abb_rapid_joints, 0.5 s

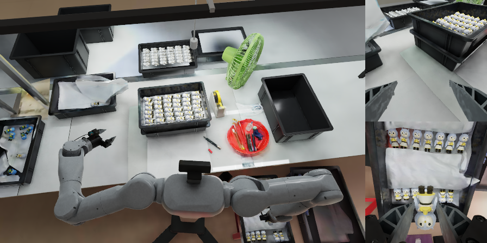R joints 47 -13 -146 -110 87 -2 -16, -41 -470 -48, -11 -12 -99, 18 -98 10, 28. L joints 152 -22 -137 -83 -54 4 -52, 355 495 177, 70 -42 -57, -51 -86 1, 78. Camera -139 28 1305, 47 3 -88, 5 -100 0
T_ROB_R: MoveAbsJ [47.2,-12.6,-146.2,-110.0,87.4,-1.5,-16.3], vmax, fine, tool0;
T_ROB_R: g_MoveTo 28.1;
T_ROB_L: MoveAbsJ [152.4,-22.3,-137.4,-82.6,-53.5,3.8,-52.0], vmax, fine, tool0;
T_ROB_L: g_MoveTo 78.4;

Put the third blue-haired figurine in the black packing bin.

T_ROB_R: MoveAbsJ [45.3,6.4,-146.8,-85.7,79.9,-1.6,-8.5], vmax, fine, tool0;
T_ROB_R: g_MoveTo 0.0;
